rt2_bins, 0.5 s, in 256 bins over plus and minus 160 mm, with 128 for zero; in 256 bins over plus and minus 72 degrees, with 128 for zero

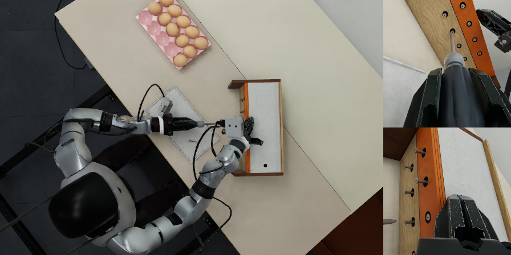R 475 -52 130, 79 35 -50, 61 -57 56, 0. L 320 43 72, 84 -53 -8, -17 -40 90, 26. Camera 288 -3 1221, 2 3 -100, 83 -56 0

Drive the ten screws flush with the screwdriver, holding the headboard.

0 128 128 129 128 128 128 255 132 125 128 128 128 127 255
